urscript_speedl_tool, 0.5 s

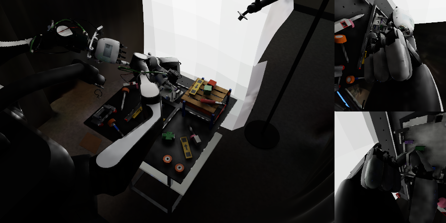R 12 848 868, -1 100 -1, -64 -1 -77, 5, tips 37 86 66, 37 56 71, 23 74 6, 39 72 -7, 54 70 -19. L -233 734 907, 2 99 13, 97 1 -22, 95, tips 29 -133 76, 32 -13 81, 19 -74 13, 34 -73 -1, 48 -73 -14. Camera 899, 0 77 64, 100 0 0

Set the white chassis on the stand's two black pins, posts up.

speedl(in_tool([-0.004, 0.008, -0.023, 0.07, -0.12, -0.67]), a=5) # right
rq_move(255) # right
set_thumb([0.000, 0.000, 0.000]) # right
set_index([0.000, 0.000, 0.000]) # right
set_middle([0.000, 0.000, 0.000]) # right
set_ring([0.000, 0.000, 0.000]) # right
set_little([0.000, 0.000, 0.000]) # right
speedl(in_tool([0.001, 0.001, 0.000, 0.00, 0.00, 0.01]), a=5) # left
rq_move(0) # left
set_thumb([0.000, 0.000, 0.000]) # left
set_index([0.000, 0.000, 0.000]) # left
set_middle([0.000, 0.000, 0.000]) # left
set_ring([0.000, 0.000, 0.000]) # left
set_little([0.000, 0.000, 0.000]) # left
